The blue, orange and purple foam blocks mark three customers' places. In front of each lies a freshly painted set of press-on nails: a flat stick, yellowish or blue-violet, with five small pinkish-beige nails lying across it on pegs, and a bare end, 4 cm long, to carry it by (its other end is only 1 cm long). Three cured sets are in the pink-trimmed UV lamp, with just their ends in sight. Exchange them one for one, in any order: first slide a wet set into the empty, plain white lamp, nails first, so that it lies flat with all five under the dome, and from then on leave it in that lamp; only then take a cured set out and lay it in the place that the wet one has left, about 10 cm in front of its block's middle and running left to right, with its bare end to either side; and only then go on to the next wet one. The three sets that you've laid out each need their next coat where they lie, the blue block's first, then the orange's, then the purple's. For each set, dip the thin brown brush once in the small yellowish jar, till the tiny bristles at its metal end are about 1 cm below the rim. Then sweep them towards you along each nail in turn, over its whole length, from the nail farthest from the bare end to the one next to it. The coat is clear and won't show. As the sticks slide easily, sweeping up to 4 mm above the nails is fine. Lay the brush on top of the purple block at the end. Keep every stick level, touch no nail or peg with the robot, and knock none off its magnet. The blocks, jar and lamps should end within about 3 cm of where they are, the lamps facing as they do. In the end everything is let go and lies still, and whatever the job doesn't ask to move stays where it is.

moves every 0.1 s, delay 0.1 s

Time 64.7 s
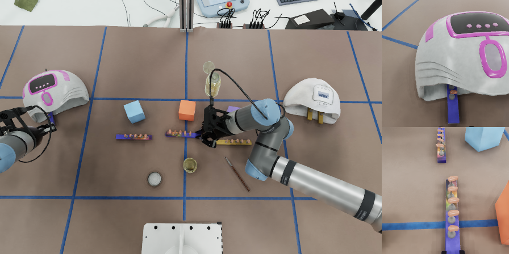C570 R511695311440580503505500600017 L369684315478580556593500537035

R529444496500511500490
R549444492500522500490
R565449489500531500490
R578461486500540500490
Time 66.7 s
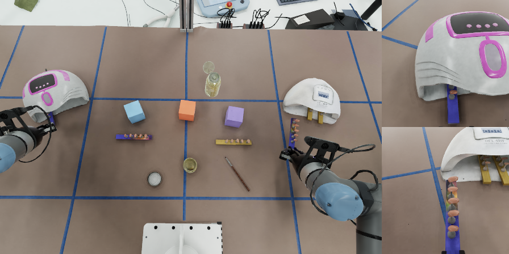C570 R600683294517580558596500472017 L369684315478580556593500537035

R521517511500505500490
R512509507
R506504504
R503502503
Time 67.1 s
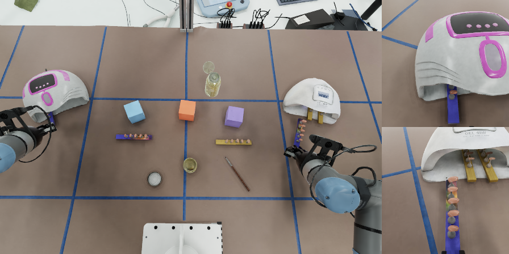C570 R605688297520580557595500468017 L369684315478580556593500537035

R502500502
hold
hold
hold
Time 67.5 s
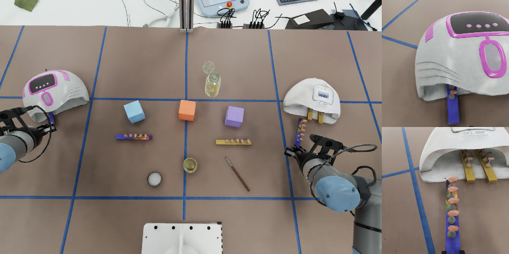C570 R606688297520580557595500467017 L369684315478580556593500537035

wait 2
R502507507
R504514515
R509517529
R513518541
R517513551
R519509557
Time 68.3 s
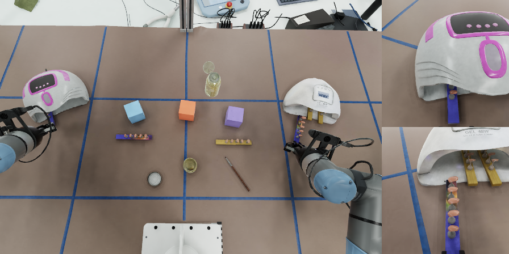C570 R608692304520580557595500467017 L369684315478580556593500537035

R520505561
R521503562
R520501561
R520500559
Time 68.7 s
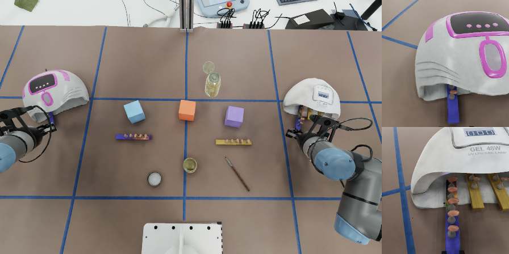C570 R613693319520580557595500467017 L369684315478580556593500537035

R517500551
R514501543
R511503532
R508505524
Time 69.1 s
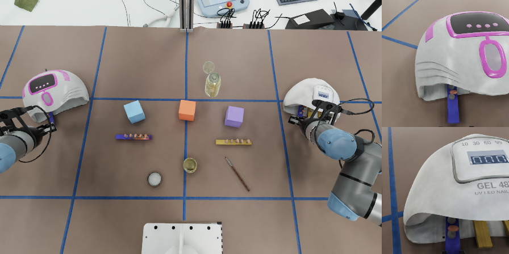C570 R617693331520580557595500467017 L369684315478580556593500537035

R505504515
R503503509
R501502505500500500514
R500502502500500500510
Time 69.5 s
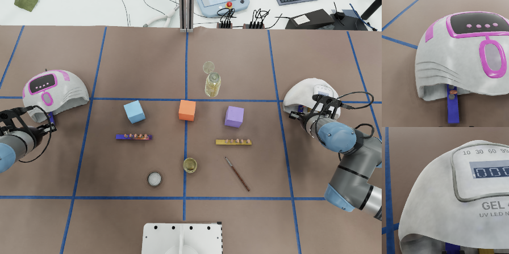C570 R618694334520580557595500467017 L369684315478580556593500537035

R500501501500500500510
R500501501500500500510
hold
hold
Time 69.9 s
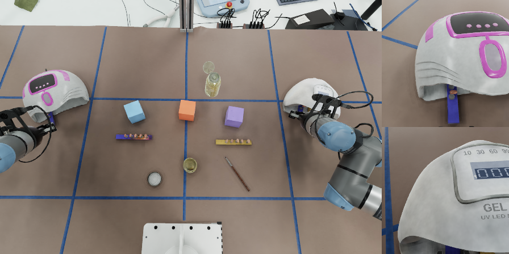C570 R619694335520580557595500467027 L369684315478580556593500537035

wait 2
R497492492 L495515513500499500500
R494484484 L489530527500498500500
R484477468500498500500 L489535529
R475474453500496500500 L490536527
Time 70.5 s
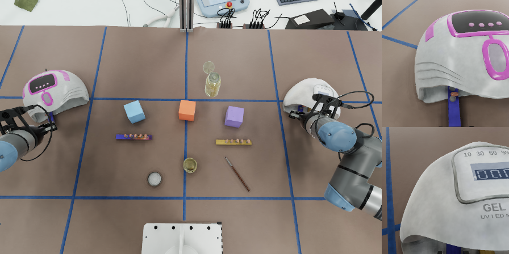C570 R617692333520580557595500468027 L367689318477580555593500538035

R461475437501489499500 L493526519
R451477424502482499500 L496517511
R444482417504474499500 L498509506
R440485412505469499500 L500504503
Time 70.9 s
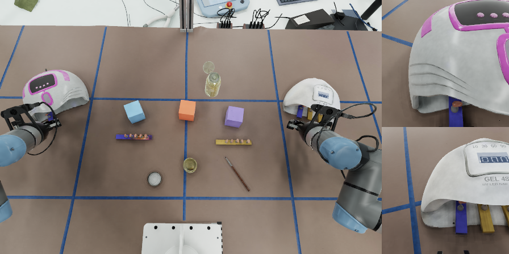C570 R608686317514579559597500477027 L365695323476580555592500539035

R437488411506464500500 L500502502500499500466
R436490411506461500500 L501501501500499500466
R436492411507460501500 L501501501500499500466
R436493411507459501500
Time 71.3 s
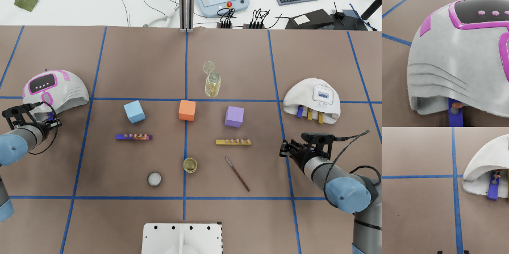C570 R592684297495576565600500508027 L365695323476580555592500539026

R435495410506461502500 L500500500500500500475
R434496409506462502500 L500500500500500500483
R435499412505468502500 L504496490500500500483
R436502414504472502500 L508492480500500500483
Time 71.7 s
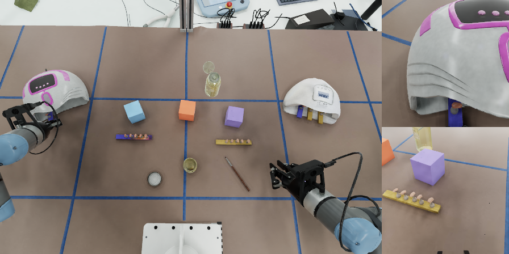C570 R575683275473573563592500540027 L365695323476580555592500540018

R445507431503481501500 L516490462
R452511446502488501500 L522489448
R467510465501493501500 L527488438
R479508479500497500500 L529486434
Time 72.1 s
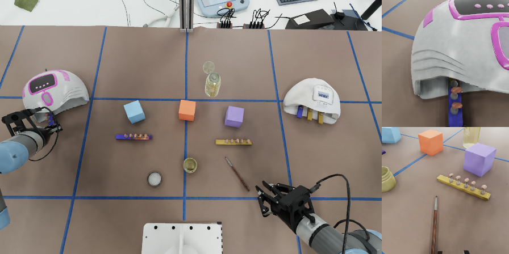C570 R563685260463571560585500553027 L369693314476580555592500540018

R489505488 L537481429500505500490
R494503494 L544477425500509500490
R497501497 L554474427500517500490
R499501498 L561473429500524500490
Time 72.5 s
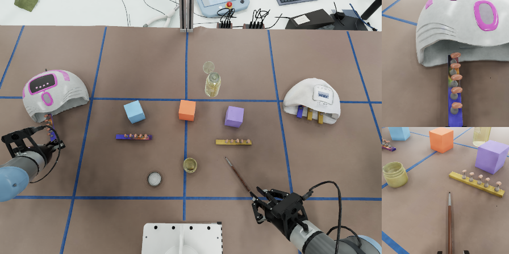C570 R560686257462571559584499554027 L378689297478580556593501536018

L572475445500532500490
L580478459500538500490
L587483478500544499490
L591486492500548499490
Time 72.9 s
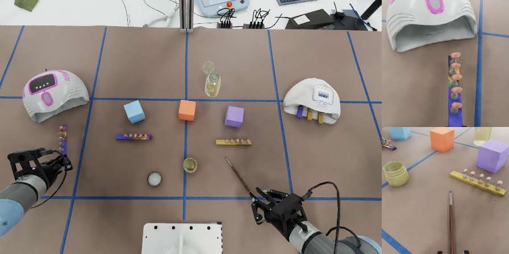C570 R560686257462571559584499554027 L395684284494580559600501509018

L593490504500551499490
L592493513501553499490
L590494520501554499490
L589495525501555499490
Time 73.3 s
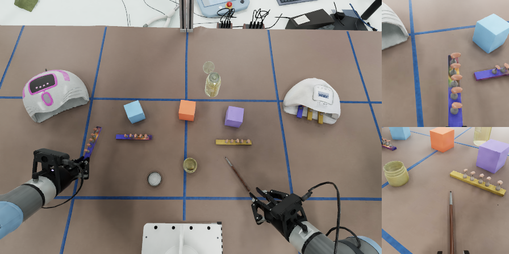C570 R560686257462571559584499554027 L418682285519581556595500467018

L588496528501556499490
L587496530501556499490
L587497532501556499490
L588497533501555499490
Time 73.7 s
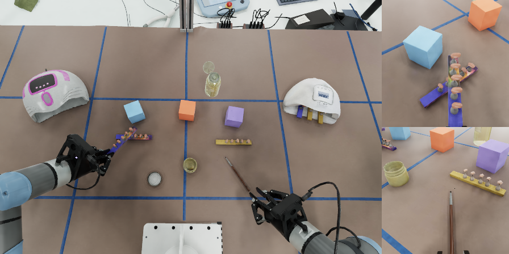C570 R560686257462571559584500554027 L439682291542581541570499429018

L589497534501553499490
L590497535501552499490
L592498537501548499490
L594499538501545499490
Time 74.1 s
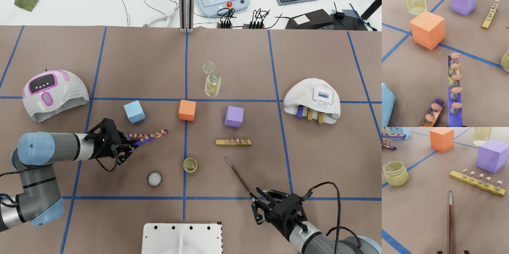C570 R560686257462571559584499554027 L460682299556581519533499406018

L587507537501537499490
L580514535501530499490
L560523527500520499490
L543529520500512499490
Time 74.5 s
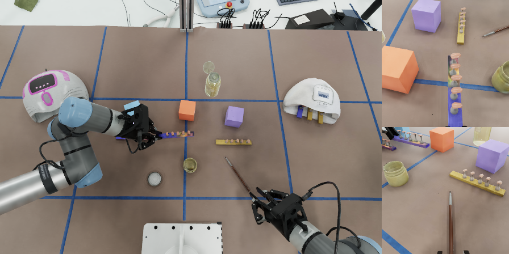C570 R560686257462571559584499554027 L481685308560580502504499400018

L526524512500506499490
L514518507
L507510503
L504505500
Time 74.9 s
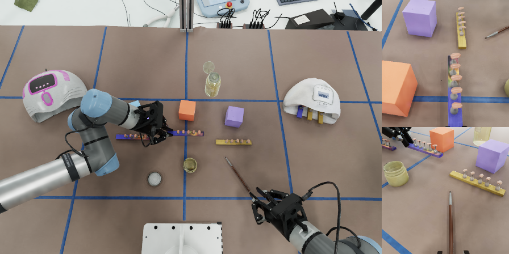C570 R560686257462571559584499554027 L487690311560580499499499400018

L502503498
L502501498
L501501498
hold
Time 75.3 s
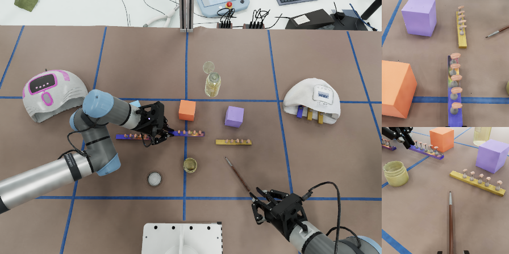C570 R560686257462571559584499554027 L487691311560580499499499400018

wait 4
L500507500
L500514500500500501490
L500517500
L500518500
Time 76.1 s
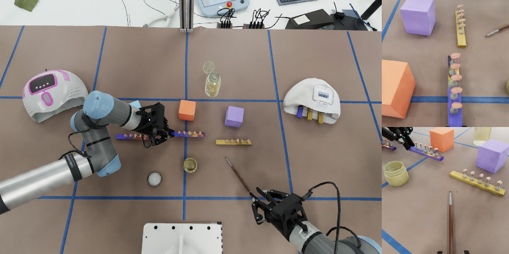C570 R560686257462571559584499554027 L487693310560580499499499400018

L500513500
L500509500
L500505500500500500518
L501503500500500500518
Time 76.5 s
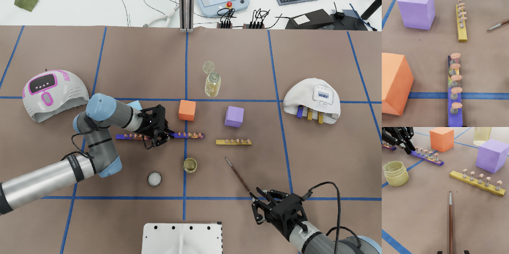C570 R560686257462571559584499554027 L487696310560580499499499400018

L501502500500500500518
L501501500500500500518
L500501500500500500516
hold
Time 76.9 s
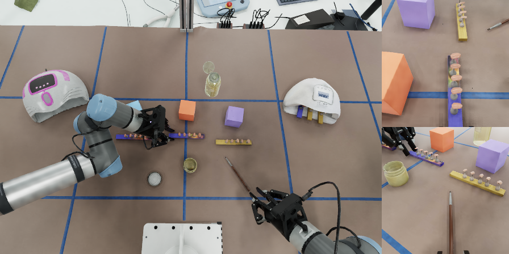C570 R560686257462571559584499554027 L487697310560580499499499400035

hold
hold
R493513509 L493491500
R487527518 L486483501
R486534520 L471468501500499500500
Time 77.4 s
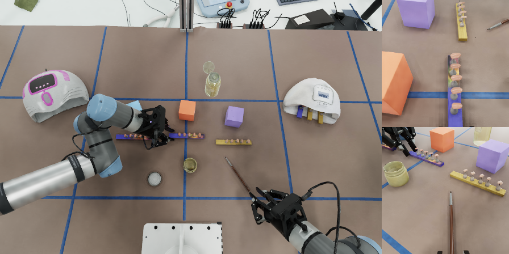C570 R559688258462571559584500554027 L487696310560580499498499400035

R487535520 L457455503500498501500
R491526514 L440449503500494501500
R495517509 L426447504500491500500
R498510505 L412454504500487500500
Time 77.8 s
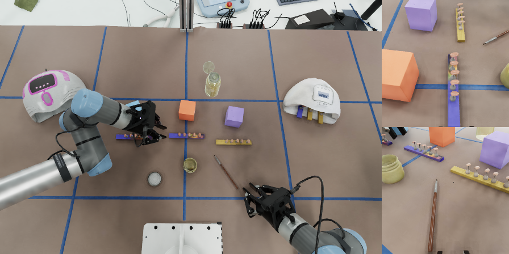C570 R556695262462571559584500554027 L476686311559580500501499400035

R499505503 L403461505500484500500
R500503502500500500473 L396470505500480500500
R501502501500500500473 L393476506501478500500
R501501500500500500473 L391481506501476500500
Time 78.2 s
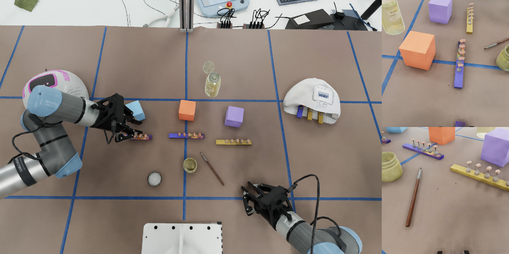C570 R556696263462571559584500554027 L453677312559580508515499401035

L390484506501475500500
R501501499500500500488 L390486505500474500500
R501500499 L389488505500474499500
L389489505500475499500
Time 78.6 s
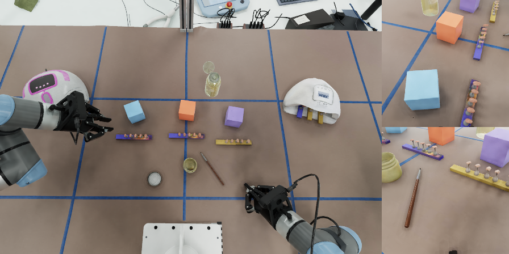C570 R556696263462571559584500554000 L427674314556581521535500406035

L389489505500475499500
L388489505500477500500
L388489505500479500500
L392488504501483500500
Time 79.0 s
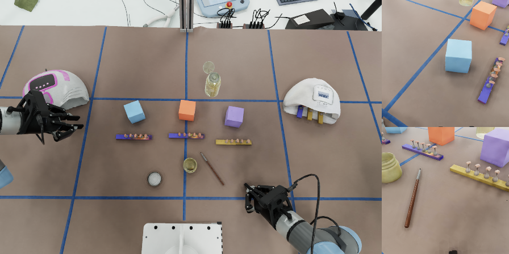C570 R556696263462571559584500554000 L400672315551580531553499415035

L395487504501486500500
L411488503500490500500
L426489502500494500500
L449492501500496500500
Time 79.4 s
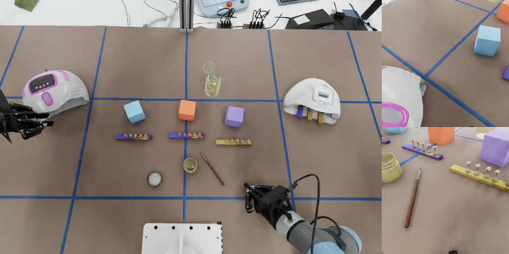C570 R556696263462571559584500554000 L377669317547580537562500421035

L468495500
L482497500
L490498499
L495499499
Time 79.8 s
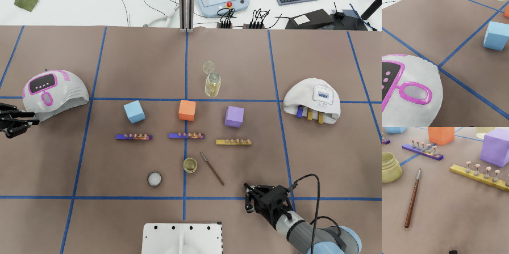C570 R556696263462571560584500554000 L370668317547580538563500423035

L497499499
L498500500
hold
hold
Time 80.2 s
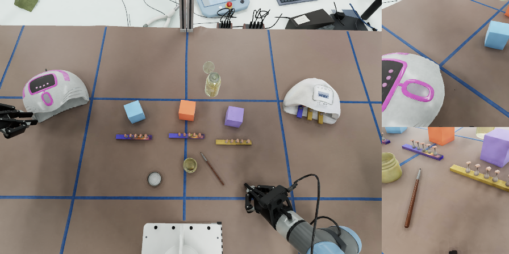C570 R556696263462571560584500554000 L369668317546580538563500423035

hold
hold
R494494498500500500520
R487488496500500500520
R473476494500499500530
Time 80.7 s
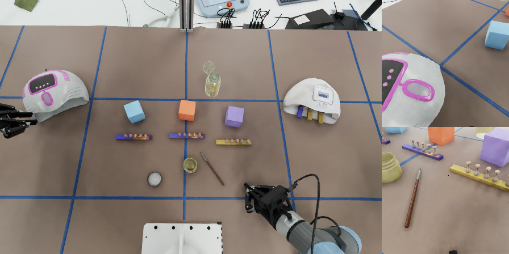C570 R555696263462571559584499554000 L369668317546580538564500423035

R460465492500498500530
R453463492500497500516
R449464494500497500510
R456476498
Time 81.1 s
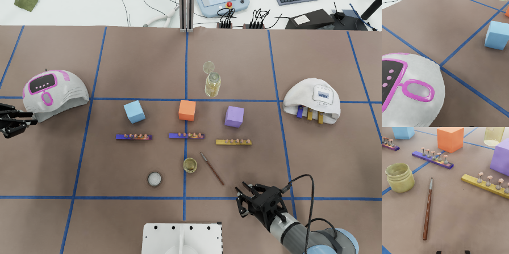C570 R546689262461571559583499555030 L369668317546580538563500423035

R463488502
R475495503
R484498503
R492500502
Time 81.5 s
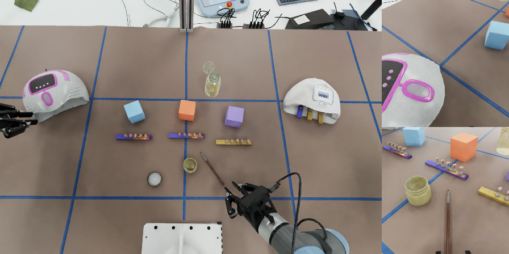C570 R538686262460571558583500557030 L369668317546580538563500423035

R496500501
hold
hold
hold
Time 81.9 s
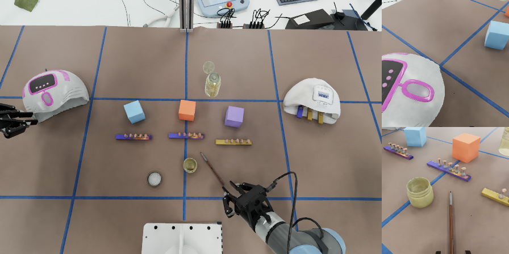C570 R536686262460571558582500557030 L369668317546580538563500423035

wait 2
R494513509
R487527518
R485533520
R486534519
R490526514
R494517508
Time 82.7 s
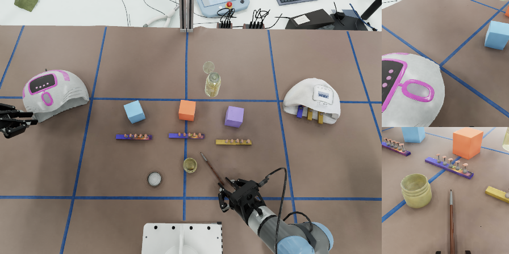C570 R533694267460571558583500556030 L369668317546580538563500423035

R497510505
R498505502
R499503501500500500470
R500501500500500500470
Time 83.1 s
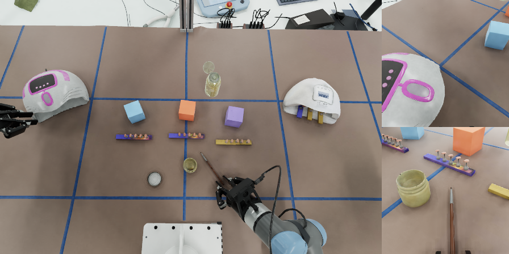C570 R532696268460571558583500556030 L369668317546580538563500423035

R500501500500500500470
hold
R500500500500500500485
R500500500500500500495
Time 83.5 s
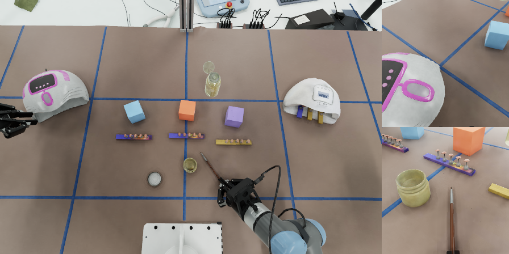C570 R532696268460571558583500556005 L369668317546580538563500423035

R500500500500500500495
R500490500500500500495
R500479500499501499495
R498459499492501495495
R496443499485502490495
R489430497476503484495
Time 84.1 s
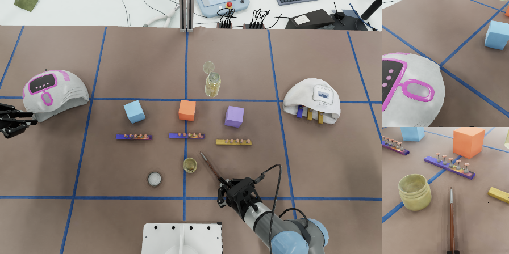C570 R532690268462574556583500556005 L369668317546580538563500423035

R484421495469503480495
R476418494462504476495
R471417493458504474495
R467420494457505473495
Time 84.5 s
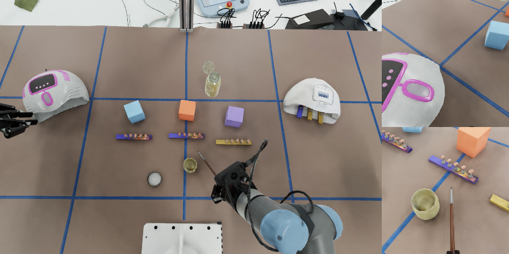C570 R526673267478591535584500555005 L369668317546580538563500423035

R463423496456505474495
R463432497461505477495
R465442498466505481495
R472465499474504486495
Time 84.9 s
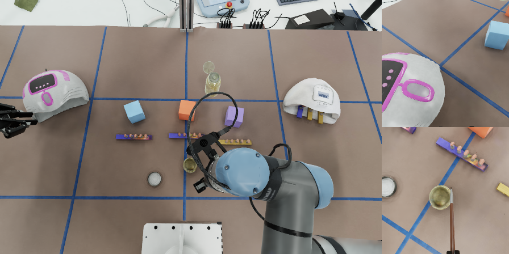C570 R518657266499600501586500552005 L369668317546580538563500423035

R479485501481503490495
R486496501488502493495
R492501501493501496495
R496502501496500498495
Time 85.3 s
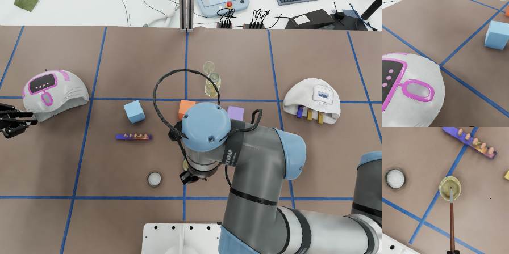C570 R513653266507599486587501550005 L369668317546580538563500423035

R498501501
hold
hold
hold
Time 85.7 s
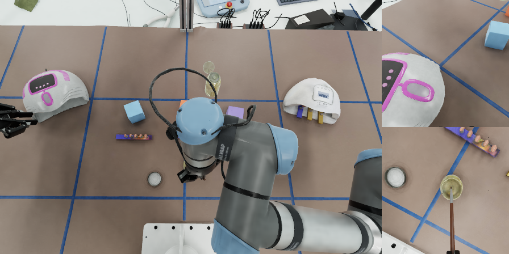C570 R512654267508598484587501550005 L369668317546580538563500423035

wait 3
R501510499
R502521499
R502528499
R502532498
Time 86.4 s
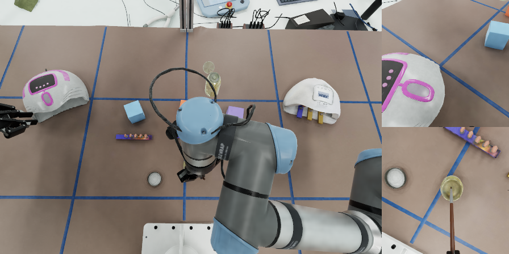C570 R512656267508598484587501550005 L369668317546580538563500423035

R502524498
R501516498
R501509498
R501505499
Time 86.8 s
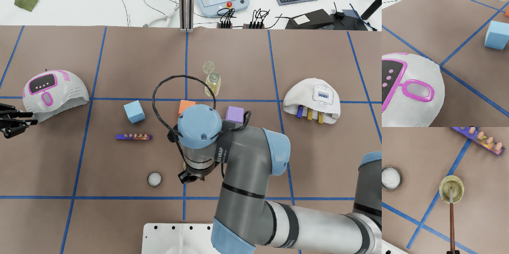C570 R513661267508598484587501550005 L369668317546580538563500423035

R501493499
R501481499
R492472504500501500495
R483465510500502500495
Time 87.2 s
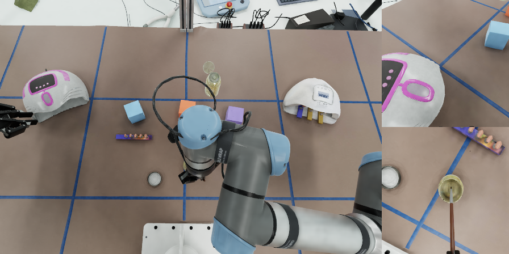C570 R513659266508598484587501550005 L369668317546580538563500423035

R463469521500506500495
R445475530500510500495
R428485539500515499495
R415492545500520499495
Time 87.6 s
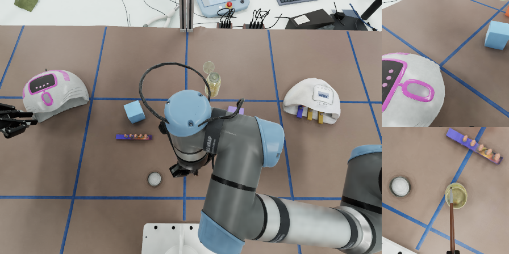C570 R503653272507598484589501545005 L369668317546580538563500423035

R408500549500522500495
R404505551500524500495
R410512549500521500495
R417517547500518500495
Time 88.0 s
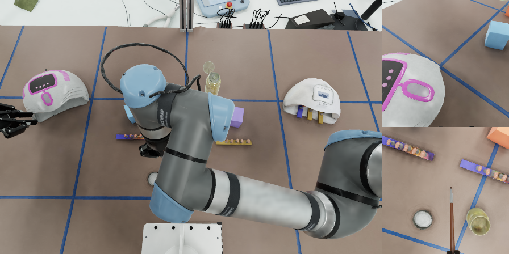C570 R482653284505598483596500528005 L369668317546580538563500423035

R436523537500513500495
R452526529500509500495
R470521518500505500495
R482514511
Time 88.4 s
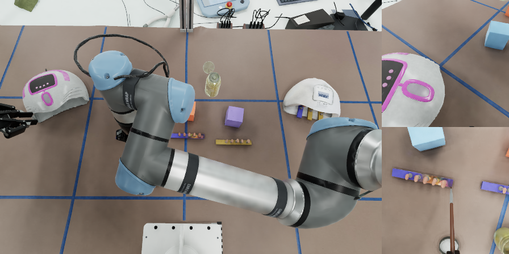C570 R467659292503598482598500517005 L369668317546580538563500423035

R491507506
R495503503
R497501502
R498499501
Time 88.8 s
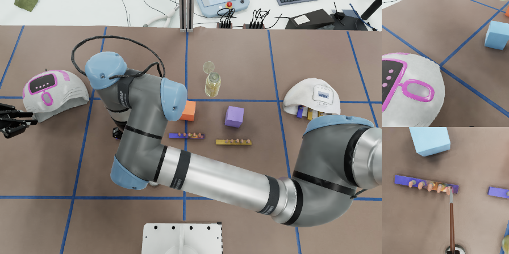C570 R465661294503598482599500517005 L369668317546580538563500423035

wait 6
R503505501
R505511501
R504509498
R503508494
